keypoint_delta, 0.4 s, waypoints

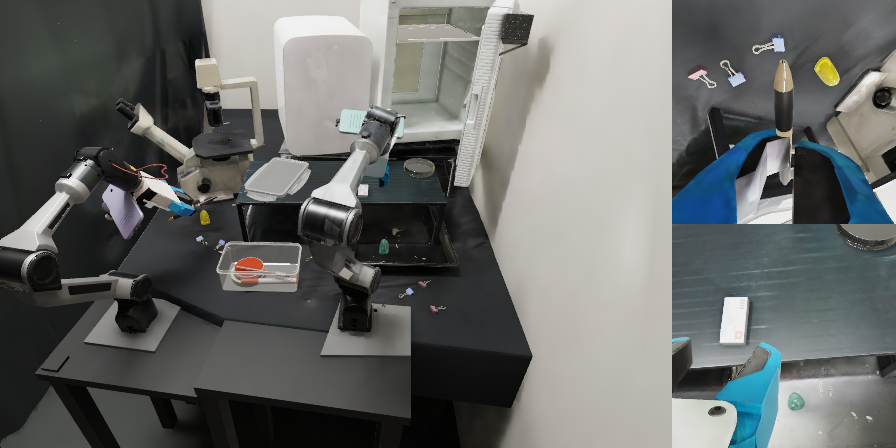R 95 559 979, 6 76 65, 99 1 -10, 53. L -388 638 965, 25 76 59, -64 -33 70, 8. Camera 786, 1 58 81, 100 -1 0

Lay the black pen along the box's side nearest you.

R500500500496500500505500499 L579481451580496457549494460
